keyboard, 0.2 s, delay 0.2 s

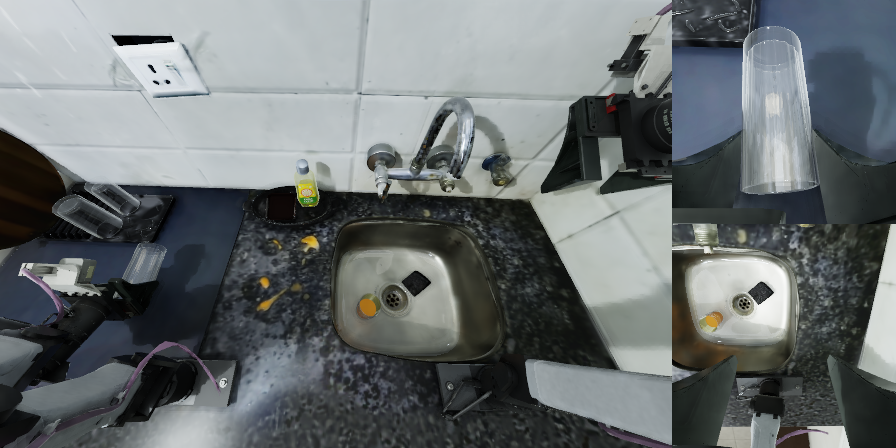R 360 247 216, 1 90 43, 100 0 -2, 87. L -463 511 140, 2 41 91, 100 -2 -1, 62. Camera 543, 0 86 51, 100 0 0

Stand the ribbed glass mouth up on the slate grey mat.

L> r17 x41
